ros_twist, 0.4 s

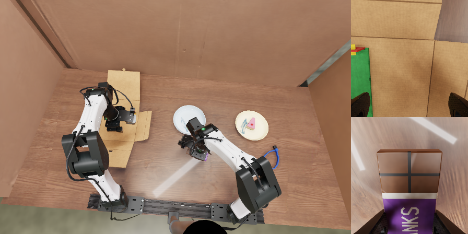R 250 -85 73, -2 -2 -100, 95 -31 -2, 40. L 347 301 129, -2 -18 -98, -100 -6 3, 70. Camera 17 28 932, 44 2 -90, 8 -100 2

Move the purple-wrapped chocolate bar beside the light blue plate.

right_twist: {linear: {x: 0.017, y: 0.113, z: -0.010}, angular: {x: 0.00, y: 0.00, z: 0.32}}
right_gripper: {position: 0.029}
left_twist: {linear: {x: 0.001, y: -0.002, z: 0.000}, angular: {x: 0.01, y: 0.00, z: -0.01}}
left_gripper: {position: 0.070}
